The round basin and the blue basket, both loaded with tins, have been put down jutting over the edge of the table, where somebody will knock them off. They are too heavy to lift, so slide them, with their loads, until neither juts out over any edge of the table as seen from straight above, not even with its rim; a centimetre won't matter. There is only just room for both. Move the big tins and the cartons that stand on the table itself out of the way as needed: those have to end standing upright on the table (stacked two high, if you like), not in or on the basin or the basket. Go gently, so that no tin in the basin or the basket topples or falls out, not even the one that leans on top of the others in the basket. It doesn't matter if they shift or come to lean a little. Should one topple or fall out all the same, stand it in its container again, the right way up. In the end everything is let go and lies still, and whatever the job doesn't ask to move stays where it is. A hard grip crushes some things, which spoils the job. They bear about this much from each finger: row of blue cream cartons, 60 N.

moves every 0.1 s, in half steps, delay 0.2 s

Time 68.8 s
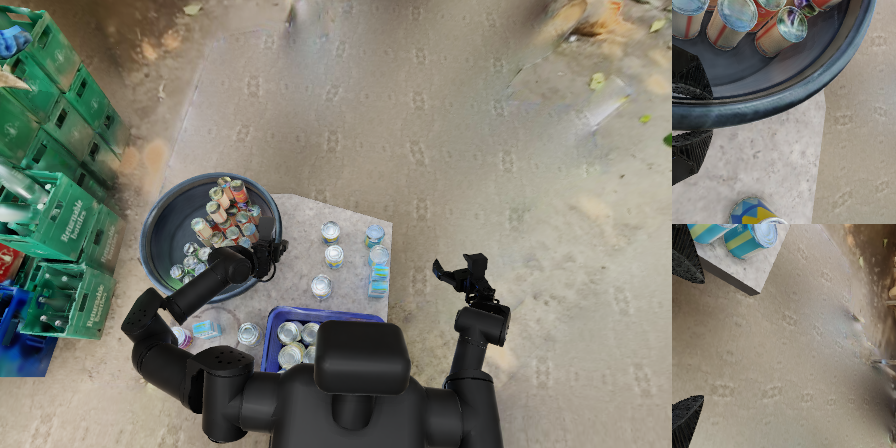C567 R599800353484560578598501519095e576758225 L448812367506582557599501488028e393724273

L523500498
L527500497
L531500495
L538500494
L542500493
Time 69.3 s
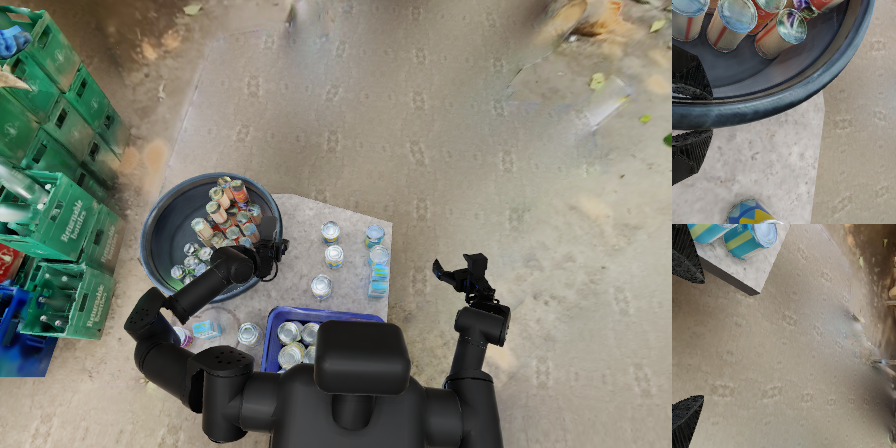C567 R599800353484560578598501519095e576758225 L449812368504582557599503489027e394726273

L546500492499502494490
L550500491499502494490e516522499
L555500489499504494490
L555500487497504491490
L553500487497504491490
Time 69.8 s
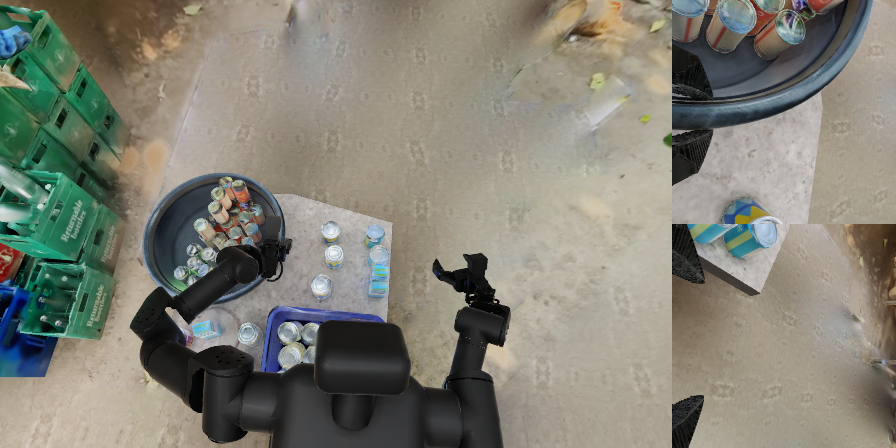C567 R599800353484560578598501519095e576758225 L452812368502581558599504491027e397728274

L553500487497504493490
L553500487497504493490
L553500487497504493490
L553500489497504493490
L551498489499504492490
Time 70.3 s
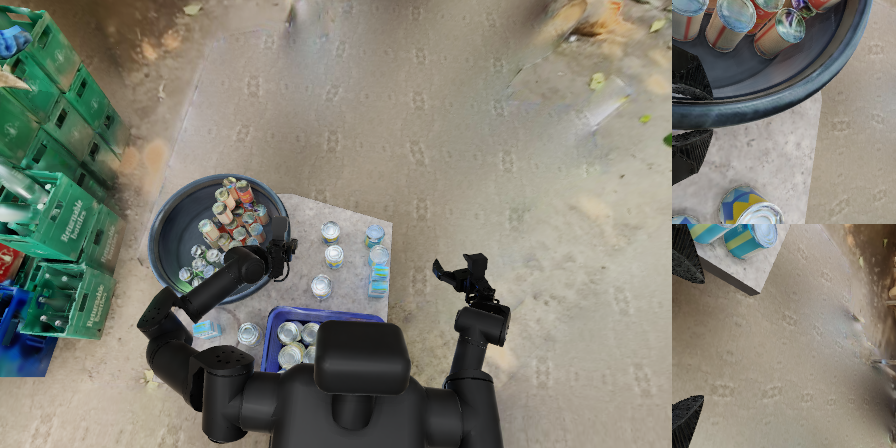C567 R599800353484560578598501519095e576758225 L457812368502582558600504491027e399731275

L549498488499504492490
L543500487497506493490
L543500489497506493490
L543500489497504493490
L541500489499504494490
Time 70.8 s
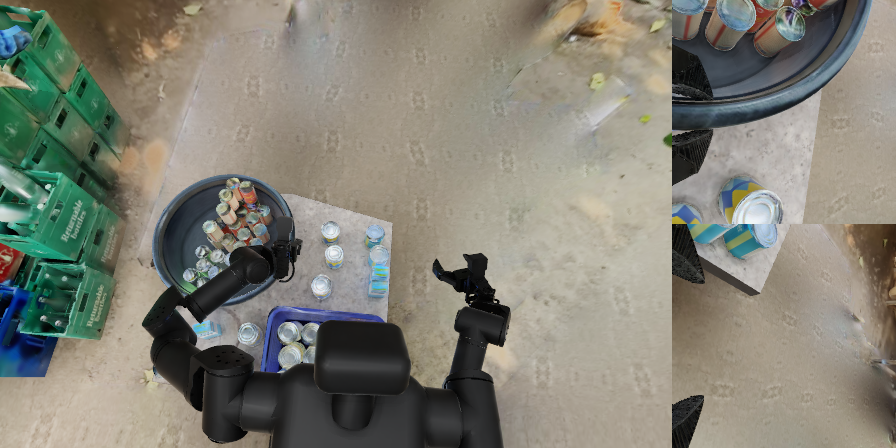C567 R599800353484560578598501519095e576758225 L461812368502582558600503491027e401732276

L543500487499504494490
L543498487497504493490
L543498487497504493490
L537500488497506493490
L532500489497506493490
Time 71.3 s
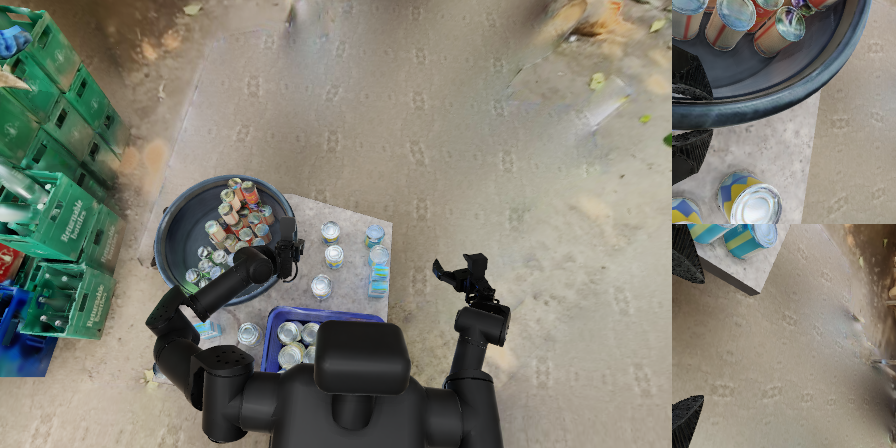C567 R599800353484560578598501519095e576758225 L463812368502581558600503492027e402733276

L530500489499504494490
L530500489499504494490
L530500489497504493490
L530500489497504493490
L530498489497504493490
